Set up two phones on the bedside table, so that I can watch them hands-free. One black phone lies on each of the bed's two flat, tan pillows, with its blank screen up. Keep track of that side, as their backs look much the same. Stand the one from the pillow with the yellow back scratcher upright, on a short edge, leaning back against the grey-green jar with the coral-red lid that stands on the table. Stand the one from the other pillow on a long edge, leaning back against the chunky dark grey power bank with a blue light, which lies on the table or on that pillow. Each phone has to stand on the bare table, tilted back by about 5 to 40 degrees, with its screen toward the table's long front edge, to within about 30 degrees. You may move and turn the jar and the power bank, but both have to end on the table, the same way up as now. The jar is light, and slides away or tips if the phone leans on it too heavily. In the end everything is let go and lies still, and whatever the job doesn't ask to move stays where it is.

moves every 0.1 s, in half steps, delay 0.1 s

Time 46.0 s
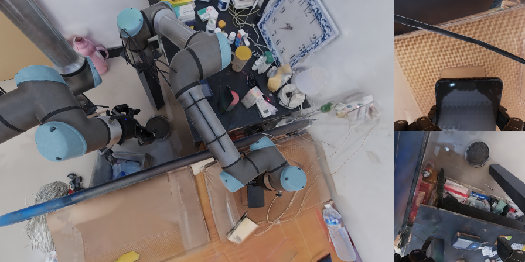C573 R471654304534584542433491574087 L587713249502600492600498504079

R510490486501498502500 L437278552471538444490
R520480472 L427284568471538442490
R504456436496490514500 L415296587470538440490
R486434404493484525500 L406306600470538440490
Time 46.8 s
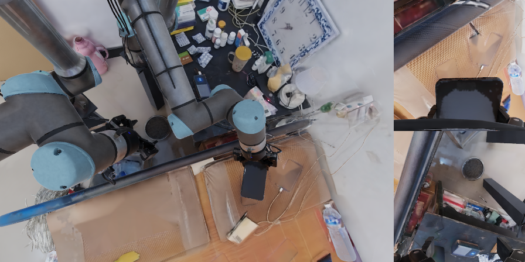C573 R472645292521589541429485569087 L570667264538586465587454481079

R668466487484468549500 L368436669470540438490
R690486516484468549500 L366468676469540436490
R702506540484468549500 L370508675470540438490
R704518554486468547500 L375538673470540438490
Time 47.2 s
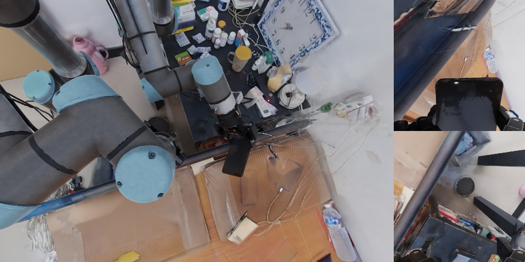C573 R491638286494593536424472559087 L553656285551566445565428474079

R699530564487470544500 L388556660475534449490
R690540569486472542500 L400564646480528458490
R663552569490480533500 L417550621486518471490
R637560567491484524500 L433538597490512482490
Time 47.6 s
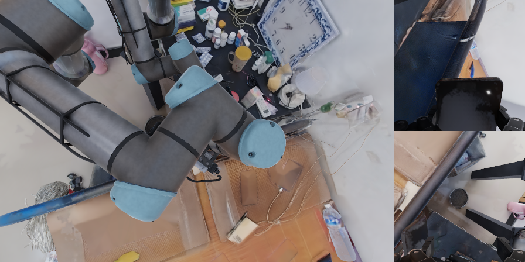C573 R515640292472592529424461552087 L540662304555547431543413475079

R589562555494490514500 L454520565494506489490
R550560543497494509500 L471510541496504495490
R523546526 L484504522
R509530516 L492500513
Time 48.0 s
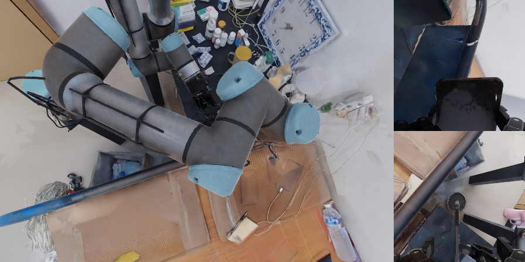C573 R528647299464590524424456549087 L533666313555542428538410476079

R504520507 L496500506
R501512504 L497498503
R501506502
R501504502
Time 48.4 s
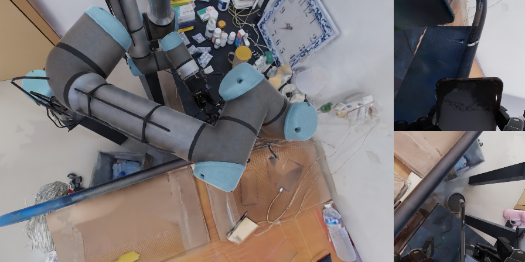C573 R528650301463590524425456548087 L533666314555542428537410476079

hold
hold
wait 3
R495516504499500496460
R490532509498498494460
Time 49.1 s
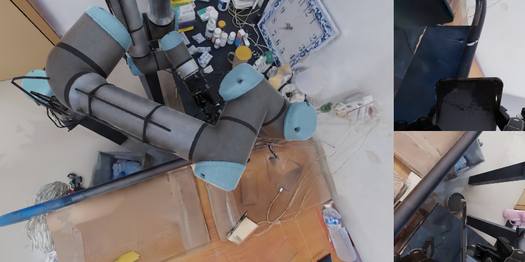C573 R528650301463590524425455549087 L532666314555542427537410476079

R485546513498496492460
R482552516499494490490
R482548516499494492463
R483542514499496492478
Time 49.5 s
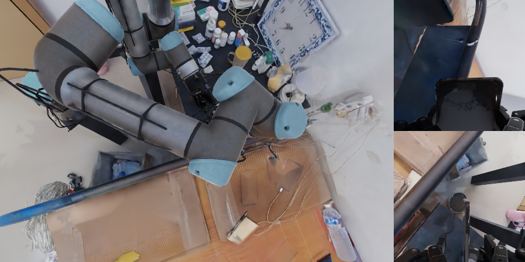C573 R527656302464591523423458548052 L532666314555542427537410476079

R489528510498496494488
R494516506499498496488
R497506503
hold
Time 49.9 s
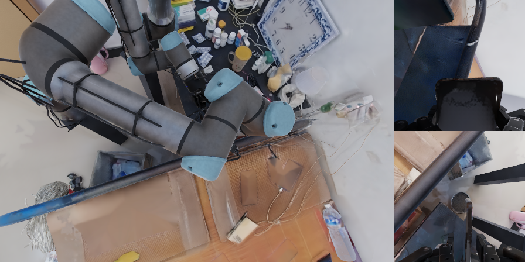C573 R526660303466591522421460547035 L533666314555542427537410476079

hold
R498496501
R498496501
R500496500
